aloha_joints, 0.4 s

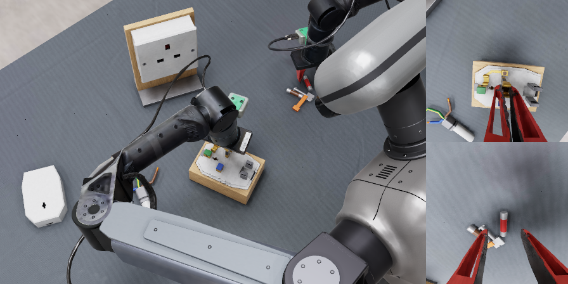R joints 21 132 -67 -19 -81 96, 398 -266 34, 0 0 -100, -46 -89 0, 42. L joints -28 154 -57 21 77 -31, 365 56 112, 8 -25 -96, -91 -40 3, 10. Camera -28 461 1132, 36 -33 -87, -68 -73 0
[-0.496, 2.685, -0.998, 0.369, 1.351, -0.542, 0.10, 0.366, 2.311, -1.172, -0.340, -1.420, 1.667, 0.42]

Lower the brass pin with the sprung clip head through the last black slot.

[-0.491, 2.685, -1.008, 0.364, 1.347, -0.542, 0.00, 0.366, 2.311, -1.172, -0.340, -1.420, 1.667, 0.42]
